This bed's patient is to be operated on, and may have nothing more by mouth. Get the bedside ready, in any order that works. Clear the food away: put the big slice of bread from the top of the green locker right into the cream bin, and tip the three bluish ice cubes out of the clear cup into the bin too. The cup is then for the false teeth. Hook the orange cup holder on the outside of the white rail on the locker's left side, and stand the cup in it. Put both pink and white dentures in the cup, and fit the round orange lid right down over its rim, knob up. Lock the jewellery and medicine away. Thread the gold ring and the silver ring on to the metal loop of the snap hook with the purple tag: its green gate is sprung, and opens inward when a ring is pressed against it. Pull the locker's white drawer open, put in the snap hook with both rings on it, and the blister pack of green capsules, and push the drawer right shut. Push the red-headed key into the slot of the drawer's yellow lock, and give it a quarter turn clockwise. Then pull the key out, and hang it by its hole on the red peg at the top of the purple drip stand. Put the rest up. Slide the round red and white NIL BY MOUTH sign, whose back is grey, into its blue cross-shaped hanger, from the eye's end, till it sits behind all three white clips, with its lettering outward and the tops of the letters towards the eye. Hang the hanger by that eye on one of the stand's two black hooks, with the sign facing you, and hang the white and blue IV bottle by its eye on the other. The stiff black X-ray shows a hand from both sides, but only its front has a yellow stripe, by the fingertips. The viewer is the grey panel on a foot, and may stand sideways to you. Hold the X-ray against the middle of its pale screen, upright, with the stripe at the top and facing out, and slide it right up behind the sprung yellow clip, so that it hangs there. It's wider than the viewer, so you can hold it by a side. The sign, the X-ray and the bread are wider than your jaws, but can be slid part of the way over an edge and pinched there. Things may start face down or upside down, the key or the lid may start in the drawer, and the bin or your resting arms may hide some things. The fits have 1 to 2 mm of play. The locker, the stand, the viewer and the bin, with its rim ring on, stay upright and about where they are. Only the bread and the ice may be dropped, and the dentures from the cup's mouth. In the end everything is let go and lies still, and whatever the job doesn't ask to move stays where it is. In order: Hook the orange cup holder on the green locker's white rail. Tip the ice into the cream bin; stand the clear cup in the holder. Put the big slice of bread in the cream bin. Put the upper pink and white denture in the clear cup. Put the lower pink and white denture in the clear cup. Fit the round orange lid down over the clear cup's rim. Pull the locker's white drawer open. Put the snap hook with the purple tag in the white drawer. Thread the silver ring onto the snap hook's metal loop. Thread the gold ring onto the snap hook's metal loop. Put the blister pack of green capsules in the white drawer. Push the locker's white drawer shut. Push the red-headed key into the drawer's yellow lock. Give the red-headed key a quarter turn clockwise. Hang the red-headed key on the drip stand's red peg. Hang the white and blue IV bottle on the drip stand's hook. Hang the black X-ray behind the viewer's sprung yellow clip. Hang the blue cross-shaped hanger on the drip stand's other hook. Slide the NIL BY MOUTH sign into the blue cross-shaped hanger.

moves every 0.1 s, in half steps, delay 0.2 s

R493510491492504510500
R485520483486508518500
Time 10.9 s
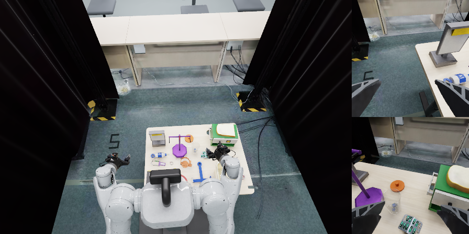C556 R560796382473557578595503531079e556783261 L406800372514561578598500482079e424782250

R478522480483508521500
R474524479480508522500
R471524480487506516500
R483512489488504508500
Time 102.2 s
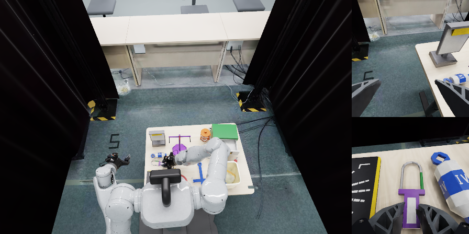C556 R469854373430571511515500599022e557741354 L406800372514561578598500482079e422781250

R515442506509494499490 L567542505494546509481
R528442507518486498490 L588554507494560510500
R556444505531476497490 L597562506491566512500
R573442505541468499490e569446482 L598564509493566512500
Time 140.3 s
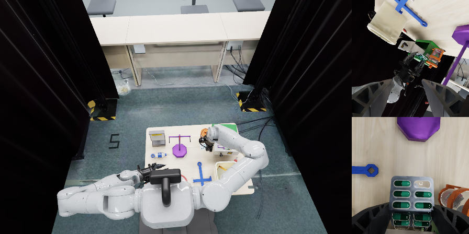C556 R555819397487599510486489598054e595713333 L483800349590521538457548577041e370741287

R557470514508446486490e515494478
R565484511503440486490e514504482
R563488514503438488490
R565494511501438487490
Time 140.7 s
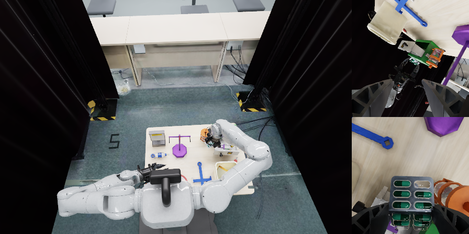C556 R566811399494599509447489584054e597709330 L483800349590521538457548577041e370741287

R565498504500436489490
R565500498499436491490
R567500494499438491490e518516475
R566502492497442492490e517520479
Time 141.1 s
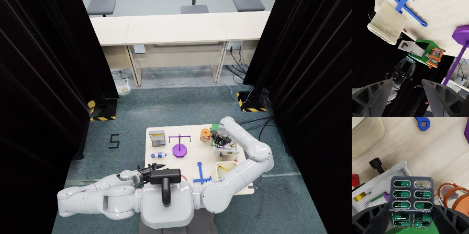C556 R578811400498600507412495547054e598709328 L483800349590521538457548577041e370741287

R560506489493446495490
R547510491493464497490
R533514494491480501490
R517512496496492500490
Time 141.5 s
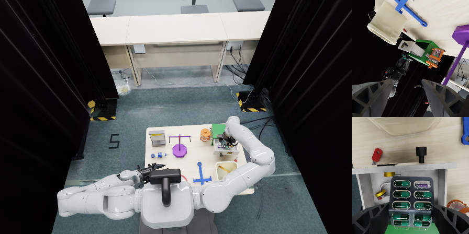C556 R589812398500600503400500510054e600711326 L483800349590521538457548577041e370741287

R514500501
R504498501
hold
hold
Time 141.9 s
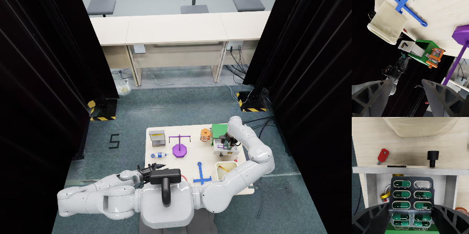C556 R591813397499600500400499506054e599711327 L483800349590521538457548577041e370741287

R504498501
R504498501
R504500501
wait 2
R503520503
R502540507503500499490
R501554513
R501556520503500499490
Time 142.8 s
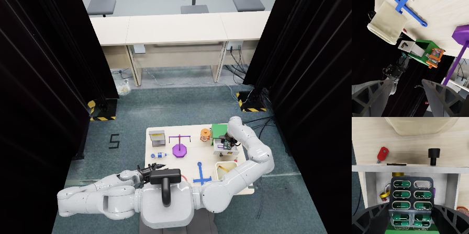C556 R591816399500600502400499506054e598712329 L483800349590521538457548577041e370741287

R503554514
R501552503e475510531
R501540498e476504527
R506530496
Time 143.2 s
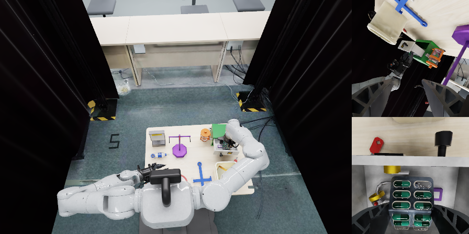C556 R590826402499600504400499506054e595715333 L483800349590521538457548577041e370741287

R505516498
R503508497
hold
hold
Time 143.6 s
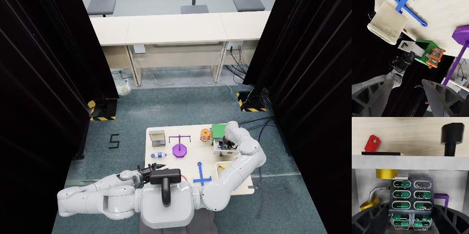C556 R591831401500600503400500506054e592716337 L483800349590521538457548577041e370741287

hold
R500502500500498500514
R500500500500500500514
R500500500500500500511
hold
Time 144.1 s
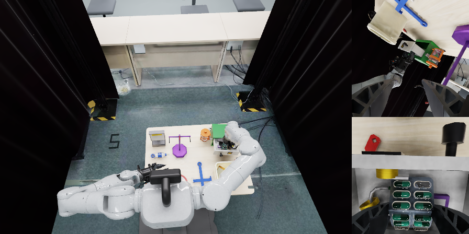C556 R591831401500600503400500506065e592716337 L483800349590521538457548577041e370741287

hold
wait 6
R500474500
R500446500
R500432504
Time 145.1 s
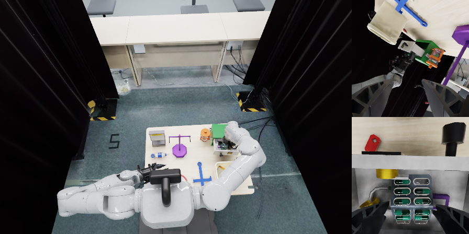C556 R591830401500600503400500505066e593715336 L483800349590521538457548577041e370741287

R500434506
R497456507512508507500
R494478510521516513500e523482464
R481490493508530518500e516488476
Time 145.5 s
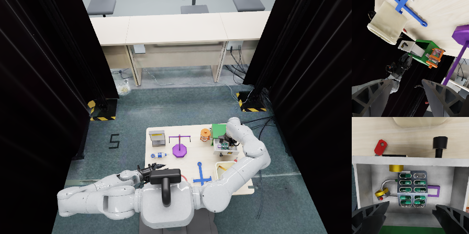C556 R591819402499600505400499506066e595711332 L483800349590521538457548577041e370741287

R471490482496538522500
R477494487492546525500
R490496492492552525500
R495492502492556527500
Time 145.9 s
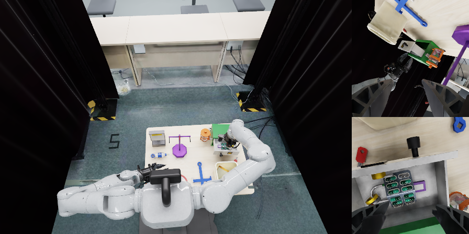C556 R585817400485598509408483534066e598709327 L483800349590521538457548577041e370741287

R490490504488558530500
R493488508485556528500
R495490507482554529500
R498490506484554530500
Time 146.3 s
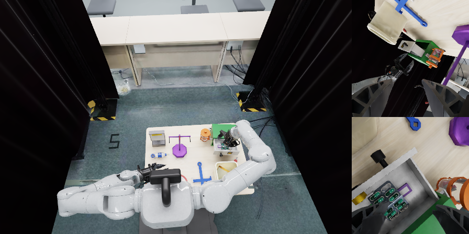C556 R583814401468594511436470571066e599711326 L483800349590521538457548577041e370741287

R501492503484554530500e512524485
R505494498483554532500e518530477
R503496497485554537500
R507498494489554539500
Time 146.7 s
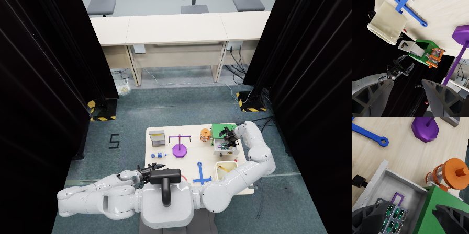C556 R581812402453587515471469591066e600713326 L483800349590521538457548577041e370741287

R510502491490554537500
R509504488490554535500
R504504491492556536500
R503506488493558534500
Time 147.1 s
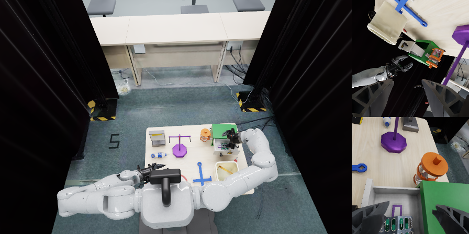C556 R582811402439572533523476594066e604718317 L483800349590521538457548577041e370741287

R501508486492558531500
R500506485493558528500
R500504483494560526500
R499498476494562521500
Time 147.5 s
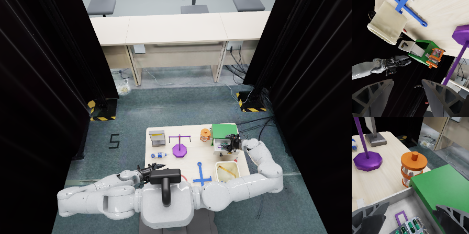C556 R584813400445562556565490575066e609721304 L483800349590521538457548577041e370741287

R499494470492564514500
R499486459492562510500
R500484446491562507500e496494412
R502488441490550503500e493484435
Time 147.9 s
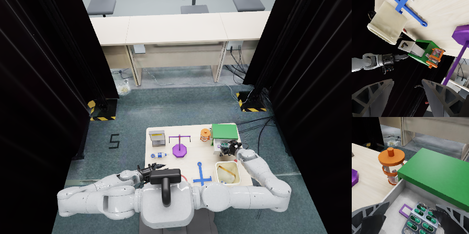C556 R586814395467561572591500542066e611724288 L483800349590521538457548577041e370741287

R500506429484536496500
R506524436483530495500
R499536442484522498500
R502542467486518499500
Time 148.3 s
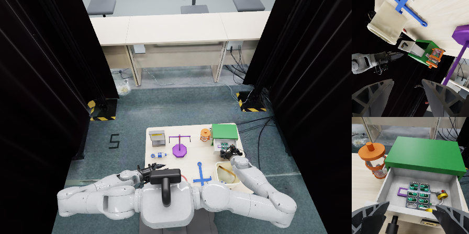C556 R588814382496569573600501505066e610723276 L483800349590521538457548577041e370741287

R502538494489514500500
R499520530496504500500
R501508546
R503500557
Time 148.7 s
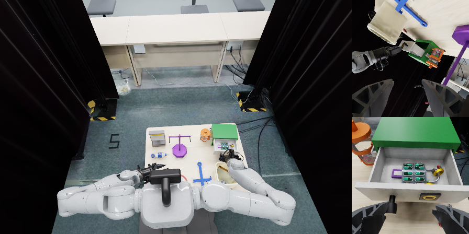C556 R589822379503575566600500495066e610723280 L483800349590521538457548577041e370741287

R502498559
R502494570
R501494578
R503492581
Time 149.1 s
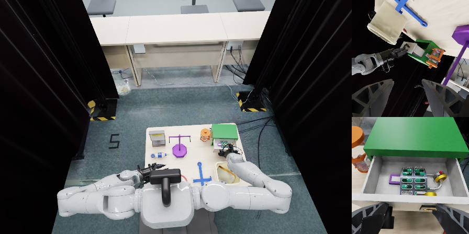C556 R589823388503575566600500495066e611723290 L483800349590521538457548577041e370741287

R502492576
R501492558
R501492541
R500494526
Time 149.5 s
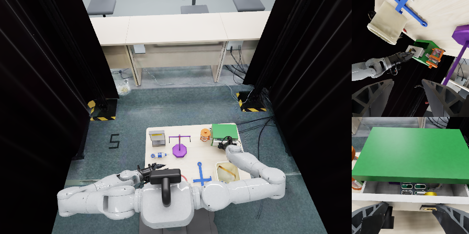C556 R590823403503575566600500495066e609722304 L483800349590521538457548577041e370741287

R499494523e496508509
R500496515e499508504
R500498506
R500496506
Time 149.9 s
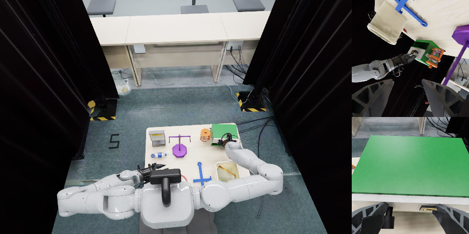C556 R590822407503575566600500495066e608722307 L483800349590521538457548577041e370741287

R500494506
R498494506
R498494506
R500494506
R500494506
R498494506
R498494506
R498494506
R500494506
R500494506
R497486481503500499475
R497480458503500499475
R501488442497506503487
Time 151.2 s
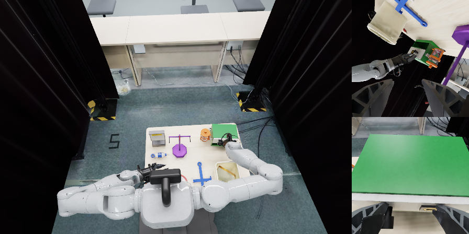C556 R590822406504574567600499496056e609722305 L483800349590521538457548577041e370741287

R508494441491508505500
R521512448479514509500
R536528458470522510500
R550544466463528511500
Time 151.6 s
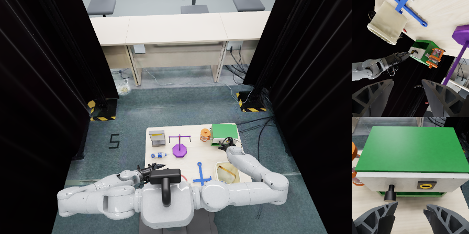C556 R592822393504580559599502490043e610722298 L483800349590521538457548577041e370741287

R558556463455534515500
R564558463452536513500
R566560459452534513500
R558556463459528512500
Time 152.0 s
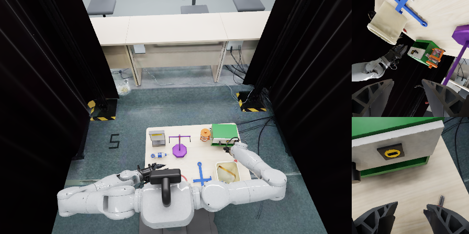C556 R602833385506595530593505465043e609723305 L483800349590521538457548577041e370741287

R552550467464524509500
R536536475474518505500e480528544
R526524484482512502500e485526526
R509514488492506503500
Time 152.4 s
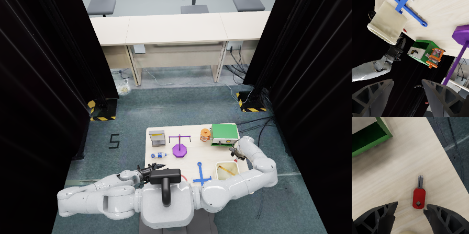C556 R611841379501600505586502449043e605724317 L483800349590521538457548577041e370741287

R503506497
hold
hold
hold
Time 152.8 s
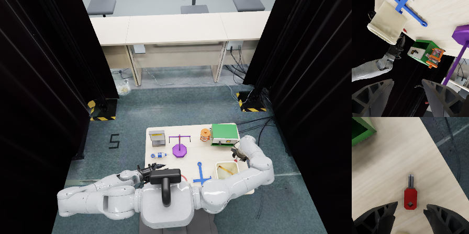C556 R613844377500600500584500446043e603728320 L483800349590521538457548577041e370741287

R500520500
R499540502
R499548497
R500548494
R502534494
R502522494
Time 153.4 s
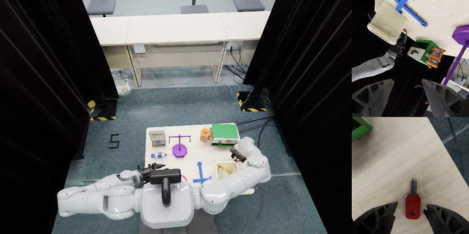C556 R613852378500600501584501446043e601731323 L483800349590521538457548577041e370741287

R503510499
R501504498
hold
hold
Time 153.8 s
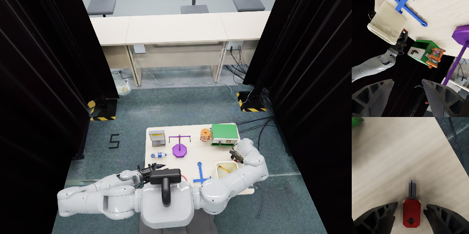C556 R613854377500600500584500446043e599733325 L483800349590521538457548577041e370741287

hold
R501500498498498499460
R501500498498498499460
R500500500500500500473
R500500500500500500477
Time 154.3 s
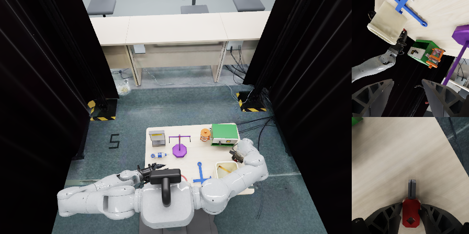C556 R613855377500600500584500446023e599733325 L483800349590521538457548577041e370741287

R502500501500500500477
R502500501500500500477
hold
hold
hold
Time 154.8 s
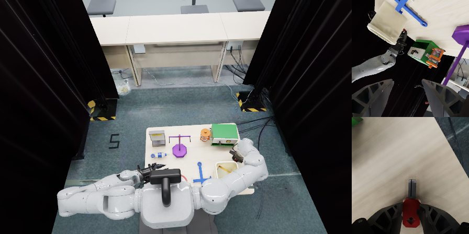C556 R613855377500600500584500446023e600732324 L483800349590521538457548577041e370741287

hold
R498476499
R498452499
R487434512502488501490
R473428519504476501490
R450420528505462504490
R438416531503450503490
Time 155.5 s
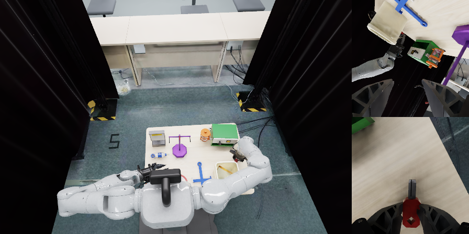C556 R611844377501600498589499455023e602728321 L483800349590521538457548577041e370741287

R437424533504454501490
R445434530506462502490
R464452520504472501490
R476466516504482501490
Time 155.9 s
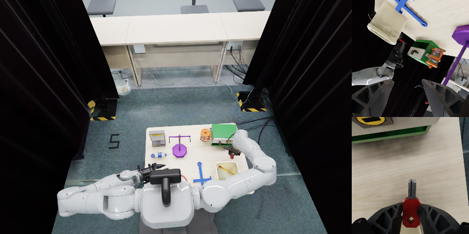C556 R600830381501600499599499486023e605723317 L483800349590521538457548577041e370741287

R488482508502492501490
R496492505
R501496503
R501496503
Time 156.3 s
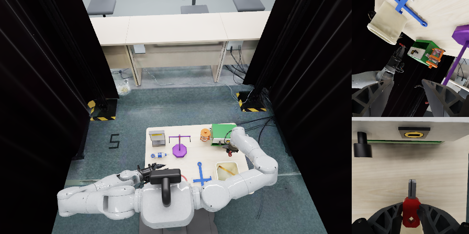C556 R597826383500600500600500494023e605721317 L483800349590521538457548577041e370741287

R499498504
R500498504
R501496503
R499496502
R499498502
R500498504
R500496504
R501496503
R499498502
R499498504
R500498526
R503498546
R505498553
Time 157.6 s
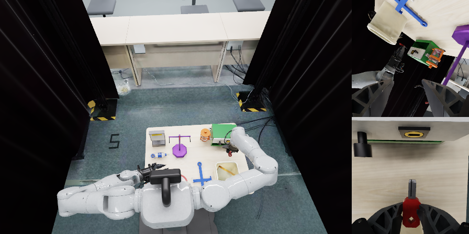C556 R597826383500600500600500494023e604721318 L483800349590521538457548577041e370741287

R506498550
R504498538
R502498527
R501500520e483486526
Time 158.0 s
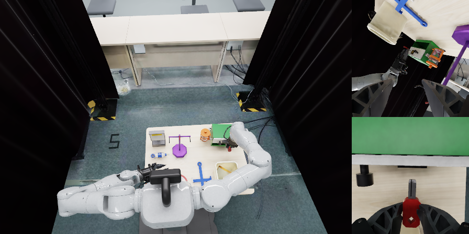C556 R597826393500600500600500494023e600722326 L483800349590521538457548577041e370741287

R500500517e483482526
R505494519
R503494519
R502496512
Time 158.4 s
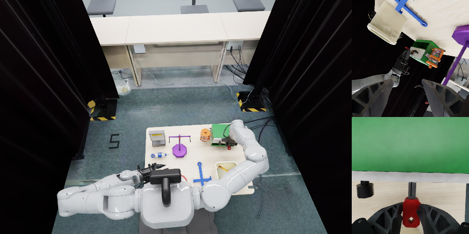C556 R597826397500600500600500494023e597721331 L483800349590521538457548577041e370741287

R500498504
hold
hold
R501498509
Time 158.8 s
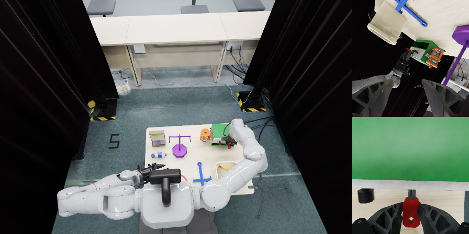C556 R597826398500600500600500494023e596721332 L483800349590521538457548577041e370741287

R502498516
R501500520
R501500520
R502500512502500512490e484492518
R500500504502500522490e489492513
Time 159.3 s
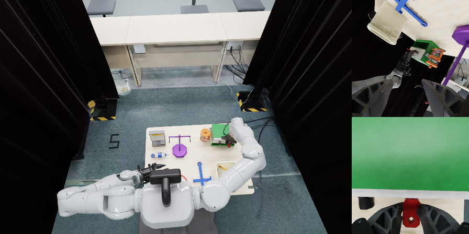C556 R598826401500600500600500494023e594721334 L483800349590521538457548577041e370741287

R506496502502498522490
R503498503502500522490
R503500503502502522490
R503500503501500520490
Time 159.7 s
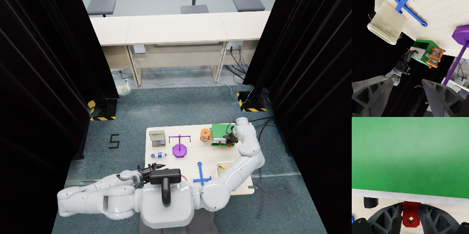C556 R597826401482598501598518495023e592722337 L483800349590521538457548577041e370741287

R503500503500500511490
R503500503
hold
hold
